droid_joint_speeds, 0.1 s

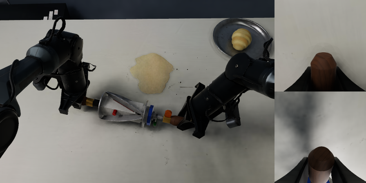R joints 25 114 -66 38 54 97, 307 -105 49, -13 46 -88, -94 22 25, 28. L joints -8 125 -90 0 67 -92, 382 187 32, -11 5 -99, 96 -25 -12, 27. Camera 66 22 640, 49 -1 -87, -1 -100 0

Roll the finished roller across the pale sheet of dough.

[0.01, -0.12, -0.04, -0.12, 0.02, 0.03, 1.00, 0.00, -0.18, 0.15, 0.00, -0.12, -0.11, 1.00]
